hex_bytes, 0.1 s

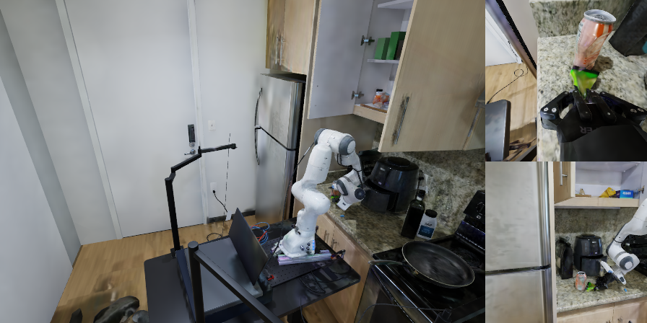R 685 996 1528, -4 64 77, 100 0 6, 18. Camera 1013, 0 41 91, 100 0 0

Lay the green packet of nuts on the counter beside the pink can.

7FE7F47AE80D8057FAFFF
